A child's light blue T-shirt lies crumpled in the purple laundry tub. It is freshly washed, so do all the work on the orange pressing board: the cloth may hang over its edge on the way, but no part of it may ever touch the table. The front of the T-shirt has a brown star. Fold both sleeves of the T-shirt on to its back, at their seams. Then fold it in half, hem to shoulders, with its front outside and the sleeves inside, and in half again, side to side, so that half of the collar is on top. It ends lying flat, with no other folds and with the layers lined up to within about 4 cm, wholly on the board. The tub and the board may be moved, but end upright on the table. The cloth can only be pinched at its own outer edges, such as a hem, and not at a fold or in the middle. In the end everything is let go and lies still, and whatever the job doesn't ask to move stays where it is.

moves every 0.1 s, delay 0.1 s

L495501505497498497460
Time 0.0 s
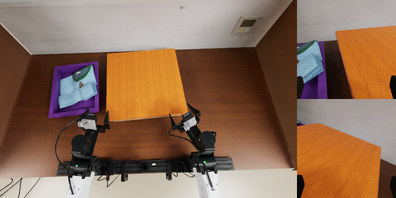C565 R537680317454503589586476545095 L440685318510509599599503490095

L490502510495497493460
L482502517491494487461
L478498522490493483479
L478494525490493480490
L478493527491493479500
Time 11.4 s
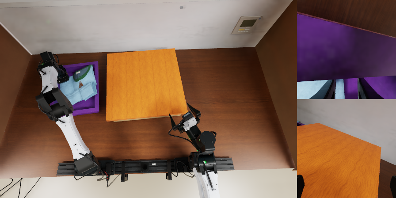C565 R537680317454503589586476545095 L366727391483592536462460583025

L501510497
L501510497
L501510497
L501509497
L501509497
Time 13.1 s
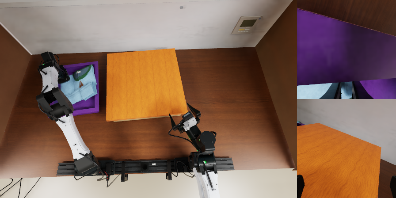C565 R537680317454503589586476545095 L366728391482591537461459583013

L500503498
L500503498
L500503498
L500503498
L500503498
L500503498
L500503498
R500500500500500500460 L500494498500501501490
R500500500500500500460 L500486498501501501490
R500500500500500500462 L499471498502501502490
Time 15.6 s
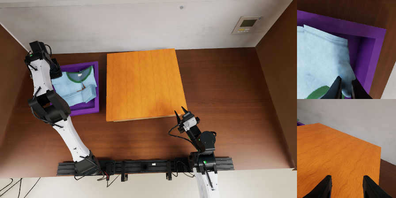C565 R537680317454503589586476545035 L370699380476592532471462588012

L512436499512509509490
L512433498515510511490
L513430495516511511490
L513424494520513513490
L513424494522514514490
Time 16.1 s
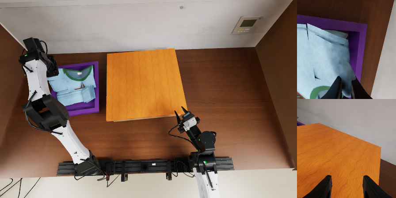C565 R537680317454503589586476545035 L372682377469584545483449584012

L513440495517512510490
L513441494517513509490
L513440495520514509490
L514447495517512507490
L513439492517513507490
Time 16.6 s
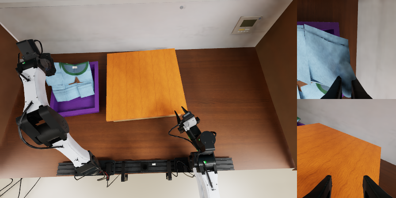C565 R537680317454503589586476545035 L376669375467571563499433574011

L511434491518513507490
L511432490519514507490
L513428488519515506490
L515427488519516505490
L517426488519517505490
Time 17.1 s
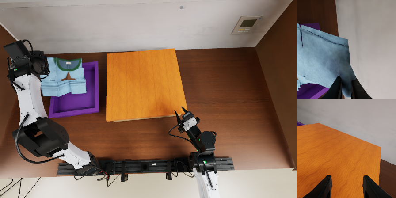C565 R537680317454503589586476545035 L377656372471560575507424564011

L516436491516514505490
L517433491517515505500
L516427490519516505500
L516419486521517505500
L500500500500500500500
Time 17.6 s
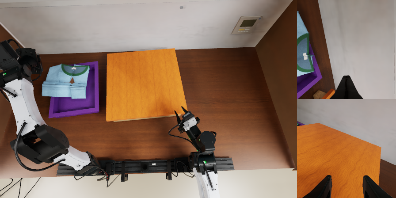C565 R537680317454503589586476545035 L378644369480551584513416553000

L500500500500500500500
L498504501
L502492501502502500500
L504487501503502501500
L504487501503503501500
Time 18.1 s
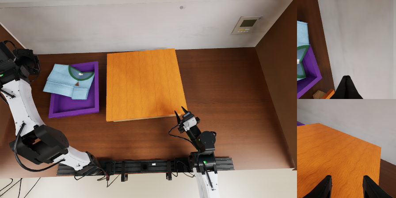C565 R537680317454503589586476545035 L376645368480552583512417554000

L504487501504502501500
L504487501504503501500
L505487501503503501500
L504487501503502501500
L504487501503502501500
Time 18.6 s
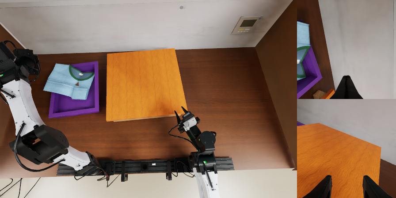C565 R537680317454503589586476545035 L376645368480552583512417554000

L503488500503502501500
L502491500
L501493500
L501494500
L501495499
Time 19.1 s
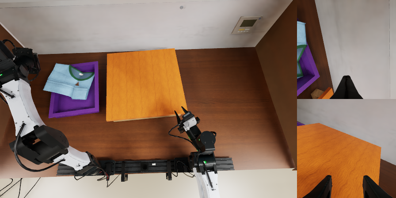C565 R537680317454503589586476545035 L377643369481550585513416552000

L500498499
L500498499
L503506495497499498500
L505514491493499496500
L508527484487499493500
L509533481484498492500
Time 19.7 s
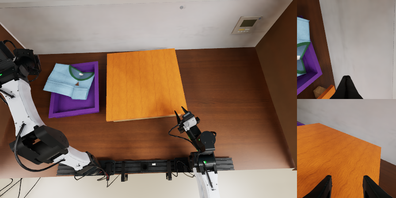C565 R537680317454503589586476545035 L379648366484557581509419559000

L506525486488498494500
L505527487487498495500
L505534485484498494500
L504533487485498495500
L503537489485498496500
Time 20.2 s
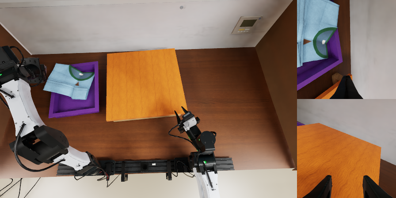C565 R537680317454503589586476545035 L383657358490572569500431572000

L504545489482498495500
L505548489482498495500
L505554489480498495500
L507558486478499494500
L507560485478499494500
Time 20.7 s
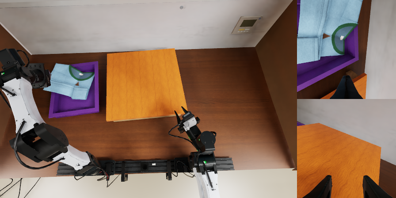C565 R537680317454503589586476545035 L385666354493582557497442582000

L507562485477499495500
L508563483475499495500
L508558484477500496500
L508559483476499497500
L509560480473499497500
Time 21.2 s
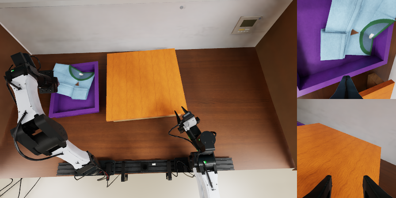C565 R537680317454503589586476545035 L388682349498593536494464593000

L507552482477499498500
L505553483478499499500
L505553481477498500500
L507555480477498499500
L507560481480498499500
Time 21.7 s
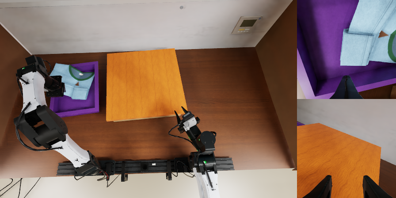C565 R537680317454503589586476545035 L391697345500599515495485599000

L505561482484498499500
L503548485488498500500
L504548485489498500500
L504548487491499500500
L505547481491499499500
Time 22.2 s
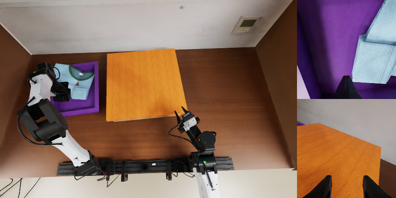C565 R537680317454503589586476545035 L391709344499600509494491599000

L506544475490499499500
L505534470491499499500
L503525468492499499500
L503516463493499500500
L500508460495499501500
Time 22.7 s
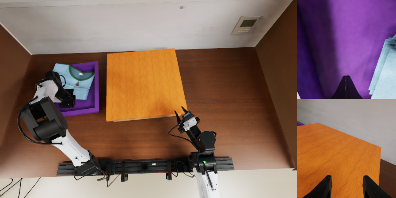C565 R537680317454503589586476545035 L394722337502600503495497600000

L498502458497499502500
L498502458497500502500
L500505457496500501500
L501507457495500501500
L502509450493500500500
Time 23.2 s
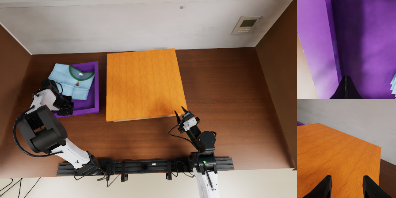C565 R537680317454503589586476545035 L393719328499600509494491599000

L503512446491500499500
L503513454491500499500
L504514458490500499500
L505515460490500499500
L505515459490499499500
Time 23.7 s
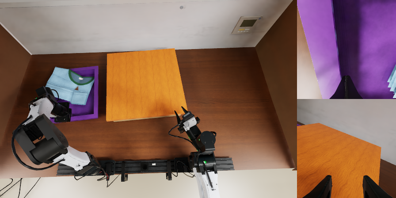C565 R537680317454503589586476545035 L392718319499599511495489599000

L505516459489499499500
L505516463489499499500
L505516464489499499500
L505516464488499499500
L505517462488499498500
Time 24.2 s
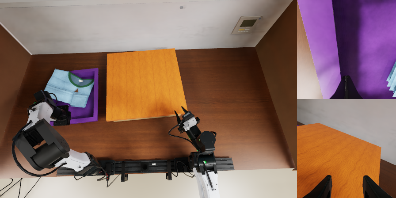C565 R537680317454503589586476545035 L392718316499599512495488599000

L506517461488499498500
L506517463488498498500
L506517466488498499500
L506517469488499499500
L506517469487499499500
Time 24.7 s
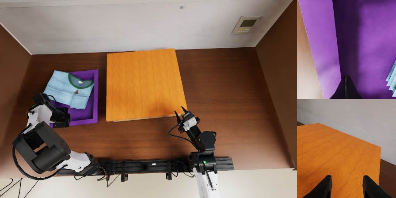C565 R537680317454503589586476545035 L392718313499599513495487599000

L506518469487498498500
L506518470487498498500
L506518470487498498500
L505516472488498499500
L504515475489499499500
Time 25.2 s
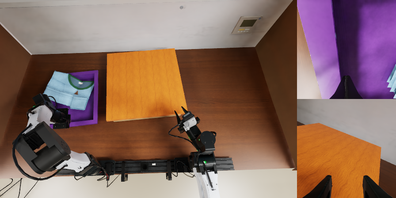C565 R537680317454503589586476545035 L392719312499599511495489599000

L503512479491499499500
L501508487494499500500
L501506491496500500500
L501506493496500500500
L501505494497500499500
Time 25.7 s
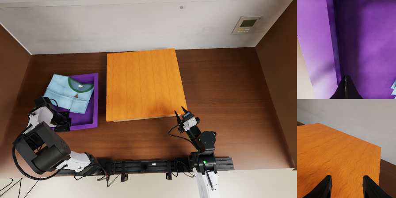C565 R537680317454503589586476545035 L393721307499600505494495600000

L500505495
L500504496
L501504496
L501504497
L501504497
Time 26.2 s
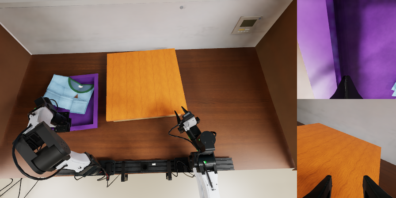C565 R537680317454503589586476545035 L393721307499600504494496600000

L501504497
L501504497
L501504497
L501504497
L501504497
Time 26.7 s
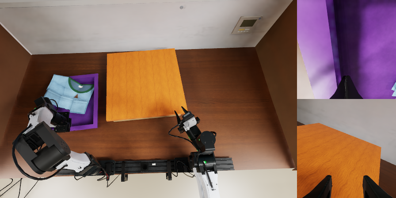C565 R537680317454503589586476545035 L393721307499600504494496600000

L501504497
L501504497
L501504497
L501504497
L501504497
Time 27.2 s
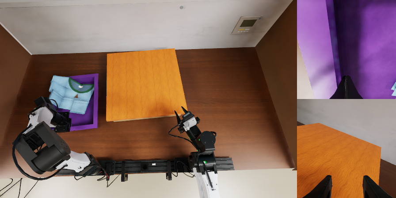C565 R537680317454503589586476545035 L393721307499600504494496600000

L501504497
L501504497
L501504497
L501504497
L501504497
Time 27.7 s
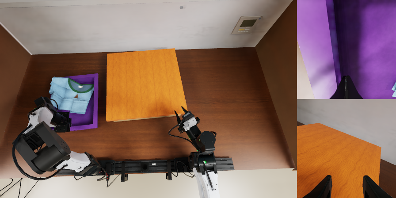C565 R537680317454503589586476545035 L393721307499600504494496600000

L501504497
L501504497
L500497499
L500489502
L498477510
L493466524
L484460539507500508500
L478459549512499513500
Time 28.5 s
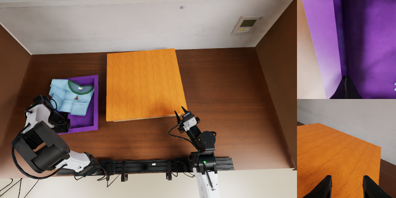C565 R537680317454503589586476545035 L393715304501600495494505600000

L481461549513499514500
L481464549514498514500
L480465551514498516500
L482468548514498514500
L479470552514498514500
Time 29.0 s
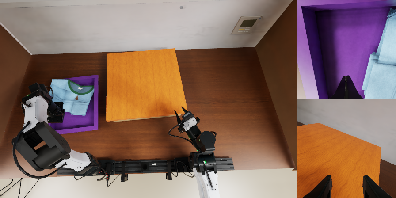C565 R537680317454503589586476545035 L386705316483598502494497600000

L478472554514499513500
L478473557514499513500
L479474558514500513500
L479474559514500512500
L479474559514500512500
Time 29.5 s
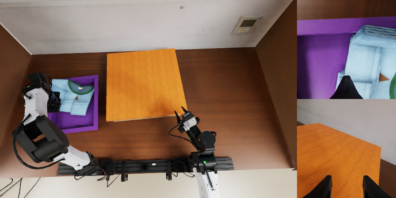C565 R537680317454503589586476545035 L376701330467594509494489599000

L482476560513500511500
L486477563513500511500
L489478563514501511500
L494482564514501510500
L499486563513500510500
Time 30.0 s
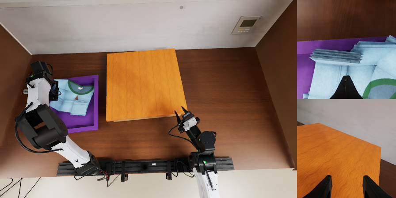C565 R537680317454503589586476545035 L370700345456589514496483598000

L502489563513500509500
L504494560513500508500
L504496555513500507500
L504496550512500506500
L506494546512501505500
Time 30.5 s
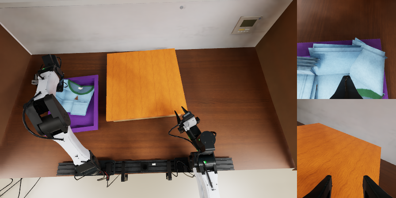C565 R537680317454503589586476545035 L369704361446583517498478598000

L506489541512501504500
L505489536511502502500
L504489534511502501500
L504491532511502500500
L505492531510502500500
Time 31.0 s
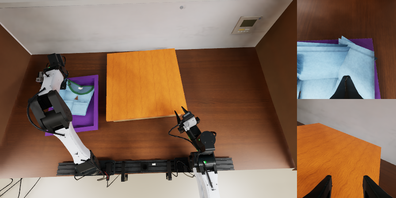C565 R537680317454503589586476545035 L368708366443580518498477597000

L505491531511502500500
L505490532511502500500
L505490532511502500500
L506488531511502500500
L507487529511502500500
